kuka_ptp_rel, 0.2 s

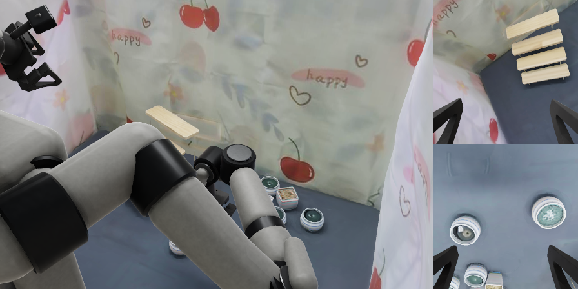R joints -3 62 -18 -140 -39 -46 -95, 312 -143 160, 3 -2 -100, 4 100 -1, 89. L joints -129 100 -105 -142 84 48 13, 293 227 474, 76 0 -65, -37 -82 -43, 89. Camera -208 -458 818, 71 39 -58, 48 -88 0

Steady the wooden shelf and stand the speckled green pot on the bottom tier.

R: PTP_REL {A1 0.23, A2 -9.70, A3 -8.57, A4 4.17, A5 -15.27, A6 3.17, A7 1.62}
L: PTP_REL {A1 4.12, A2 -7.62, A3 -0.75, A4 0.74, A5 -0.71, A6 -4.34, A7 3.59}
